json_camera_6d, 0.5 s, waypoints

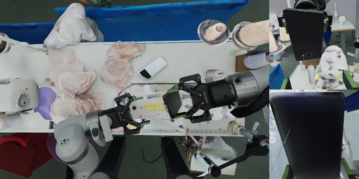R 117 46 496, -90 25 35, 31 94 13, 78. L 45 73 574, 96 -26 -8, 26 96 3, 88. Camera 909, -6 6 -100
{"right": {"position": [0.117, 0.046, 0.496], "rotation": [0.297, -0.222, 0.929, 0.306, 0.943, 0.128], "gripper": 0.078}, "left": {"position": [0.045, 0.073, 0.574], "rotation": [-0.065, 0.053, -0.997, 0.264, 0.964, 0.034], "gripper": 0.088}}

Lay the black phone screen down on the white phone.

{"right": {"position": [0.096, 0.057, 0.502], "rotation": [0.230, -0.139, 0.963, 0.287, 0.956, 0.069], "gripper": 0.038}, "left": {"position": [0.045, 0.073, 0.574], "rotation": [-0.065, 0.053, -0.996, 0.263, 0.964, 0.034], "gripper": 0.087}}
